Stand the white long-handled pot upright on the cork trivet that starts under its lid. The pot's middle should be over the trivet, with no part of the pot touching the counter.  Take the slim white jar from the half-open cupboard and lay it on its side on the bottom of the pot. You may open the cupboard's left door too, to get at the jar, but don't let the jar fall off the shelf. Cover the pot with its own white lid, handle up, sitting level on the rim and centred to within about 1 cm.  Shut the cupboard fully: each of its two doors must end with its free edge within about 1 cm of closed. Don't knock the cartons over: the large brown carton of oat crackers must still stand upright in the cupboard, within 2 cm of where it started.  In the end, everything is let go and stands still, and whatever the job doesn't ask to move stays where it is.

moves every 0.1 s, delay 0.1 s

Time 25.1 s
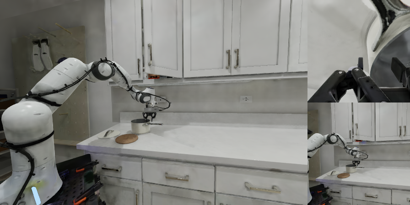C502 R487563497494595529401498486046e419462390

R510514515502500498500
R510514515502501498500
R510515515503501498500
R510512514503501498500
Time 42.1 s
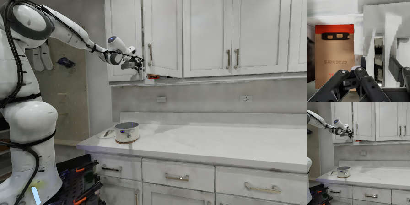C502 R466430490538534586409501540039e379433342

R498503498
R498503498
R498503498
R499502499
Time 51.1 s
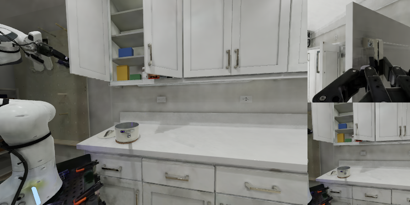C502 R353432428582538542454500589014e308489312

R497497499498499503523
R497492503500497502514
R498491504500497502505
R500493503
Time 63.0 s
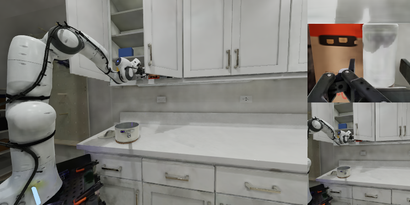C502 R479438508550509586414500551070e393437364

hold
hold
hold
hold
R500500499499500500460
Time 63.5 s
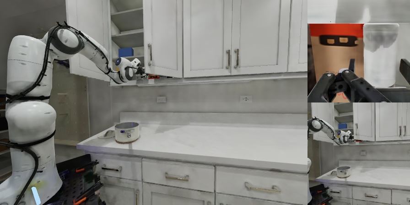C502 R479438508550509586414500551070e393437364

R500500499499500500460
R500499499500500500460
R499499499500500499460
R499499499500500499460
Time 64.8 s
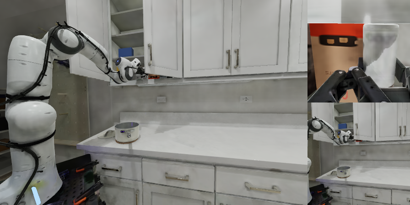C502 R479438508551509586414500551045e393437364

hold
hold
R496490492
R492480486
R485480473
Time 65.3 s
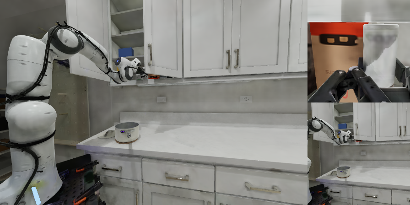C502 R479436508551508586414500551045e391437362

R478485463
R476494460
R474502456497500502490
R473506454496500503490
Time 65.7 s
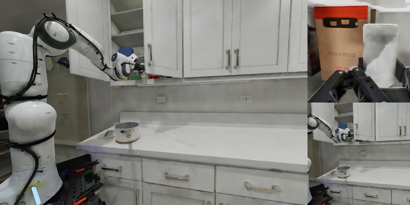C502 R474429498551506586414500551045e387435354

R474509456495500503490
R476523460492500505490
R478535466490500507490
R480544471488500508490
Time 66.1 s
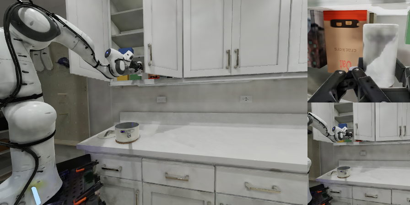C502 R468433487551511585414501551045e381433343

R483549477487500509490
R485551480487500509490
R486551482487500509490
R489537487490500507490
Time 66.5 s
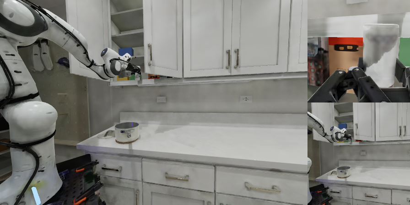C502 R464447482549526583414500551045e377434336

R490537487490500507490
R490539487489501507490
R490544485487501508490
R492533488490501506490
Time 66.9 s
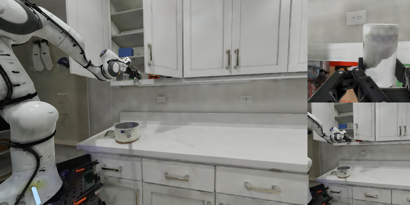C502 R462459479547538580414500551045e376434333

R491533488490501506490
R491536487489501506490
R490543485488501507490
R492533488490501506490
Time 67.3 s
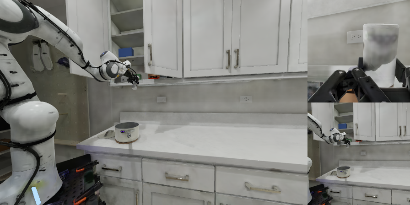C502 R460470476544549575414500551045e375434331

R492533487490501506490
R492535486489501506490
R491541485488501507490
R493531488491501506490
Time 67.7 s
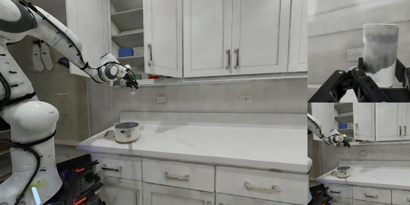C502 R457482473541559569414500551045e375434330

R493532487491501506490
R493535486490501506490
R492541484488501507490
R494530488491501505490
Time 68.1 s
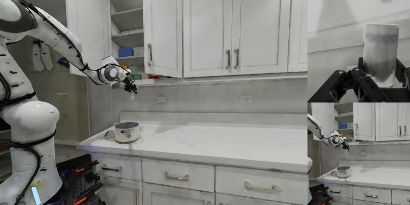C502 R455493469537568563414500551045e375434330

R493531488491501505490
R493534487490501506490
R492541485488501507490
R495531489491500505490
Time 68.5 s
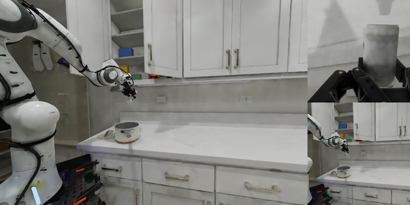C502 R452504465533576556414500551045e375434330

R495532490491500505490
R494536489491500505490
R492542486489500506490
R495532490492500505490
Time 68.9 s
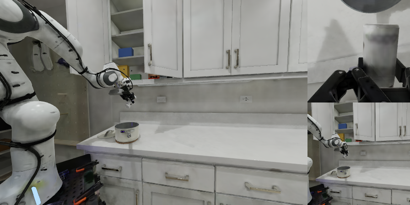C502 R449515461529582549414500551045e376434331

R494532488492499505490
R493534486492499504490
R491539483490498505490
R493530487492499504490
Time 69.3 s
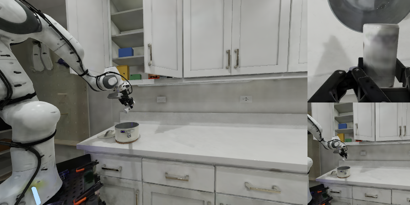C502 R446525457524587543413500549045e377434332

R494532489492499504490
R495535490491499504490
R495540489491499505490
R497545491489500506490
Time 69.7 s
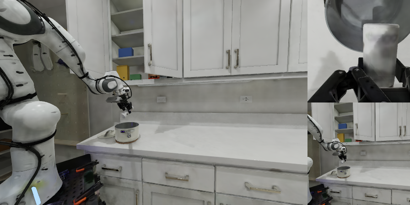C502 R443535453519591536412500548045e379434335

R499547494488500506490
R502542498489500505490
R503543501488500506490
R505544503487501507490
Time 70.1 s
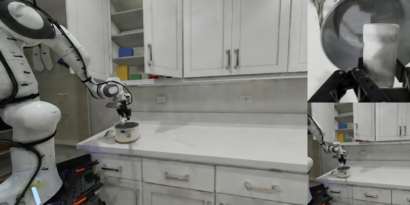C502 R441549450514595527412500547045e382433342

R507535505488501506490
R508538506486501507490
R508541506483501508490
R508531506487501506490
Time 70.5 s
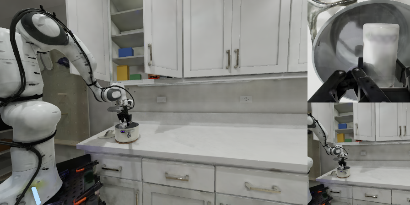C502 R440560449507599514412499547045e386434353

R508532507486501506490
R508531506486501506490
R507530505486501507490
R507528506488501506490
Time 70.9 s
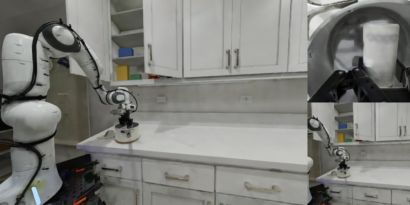C502 R441570449501600502412500547045e390437363

R507525506491501504490
R506521505493501503490
R505516504494501502490
R504511504495501502490
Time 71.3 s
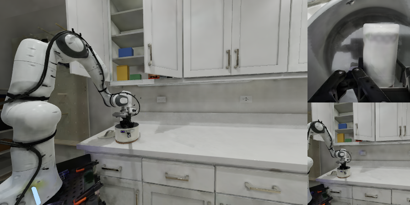C502 R441576450497600495412500547045e393440371

R504509504496501502490
R503509504497501501490
R503510503
R503510503
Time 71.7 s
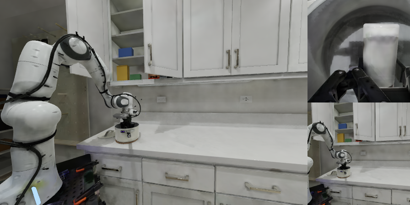C502 R442579450496600493412500547045e394441373

R503508504
R504505505
R504503505
R504502505
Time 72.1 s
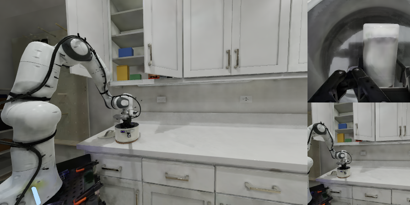C502 R441580449496600492411500547045e395441375

R504502505
R504502505
R504502504
R503502502
R502501500
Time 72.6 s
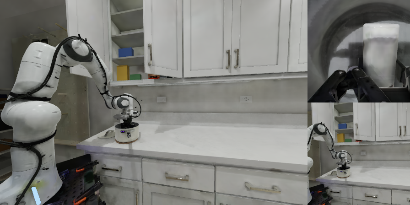C502 R442581451496600492411500546045e395442375

hold
hold
hold
R499499499
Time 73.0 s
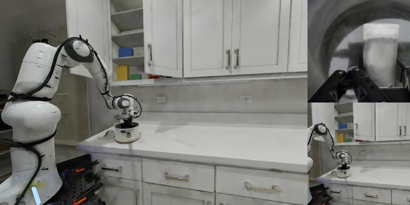C502 R443581451496600492412500547045e396442376

R499499499
hold
hold
hold
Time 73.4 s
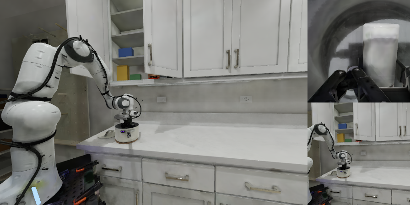C502 R442581451496600492412500548045e396442376

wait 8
R500499499500500500518
R500499499500500500518
R500499499500500500518
R500499499500500500511
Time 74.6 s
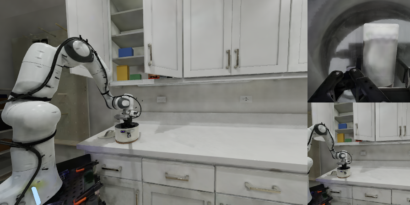C502 R442581451496600492412500548061e396442376

hold
hold
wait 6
R500487499502500499500
R500474499503500499500
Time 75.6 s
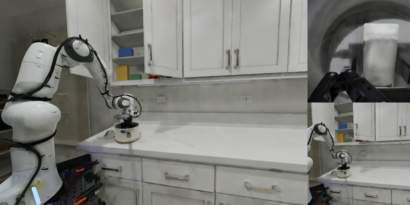C502 R442580451496600492412500548063e395441374

R500458499506500497500
R499447498509500495500
R498436497514500493500
R496431496517500491500
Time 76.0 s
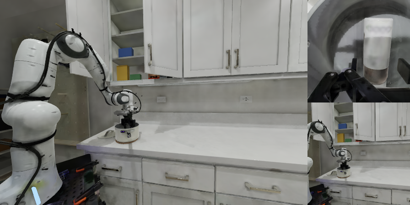C502 R444567452500600499412501547063e392438365

R490430498520499490500
R484432501522497489500
R470454506518494491500
R459474510514492494500
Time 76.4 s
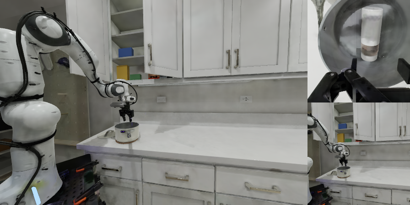C502 R442547453509598517411501545063e384434349

R454491513510491496500
R452502517508490497500
R452506519507489498500
R454508519507490498500
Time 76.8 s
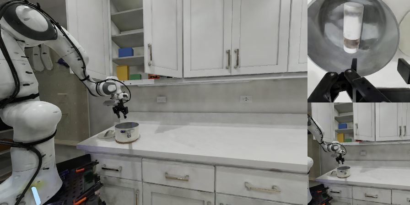C502 R428545457511596525407501536063e380433341

R453509518507490499500
R453509517507490499500
R453509516507490500500
R452511516508490501500
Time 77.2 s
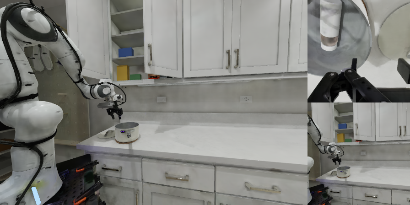C502 R415548461510595530403502525063e379433341

R452512515508491501500
R456513514508491501500
R468511511506493500500
R473510511505494500500
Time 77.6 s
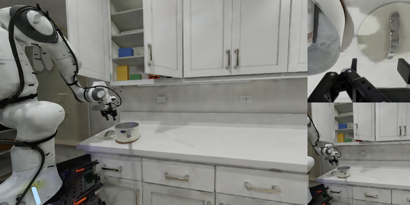C502 R401551463507593536401501517063e378433342

R477509511505494501500
R478509512505495501500
R480509511504495501500
R483509510503496501500
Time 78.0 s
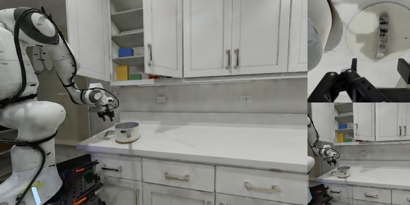C502 R395552464506592539401501512063e378433343

R486508510503496501500
R487507510503496501500
R488506509503496500500
R488506509503497500500
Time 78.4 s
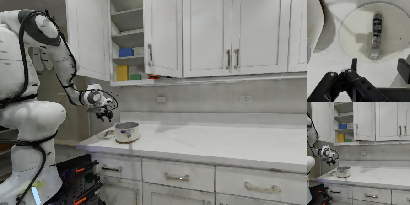C502 R392554465505592540400501510063e378433344

R489506508503497500500
R492505508503498500500
R495504507503498501500
R497504507
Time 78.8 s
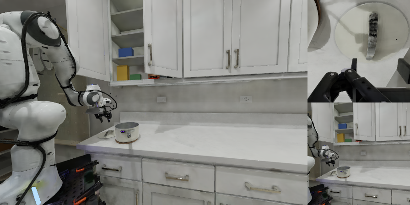C502 R390554466504591541400501508063e378433345

R498503507
R499503506
R499503506
R499503505
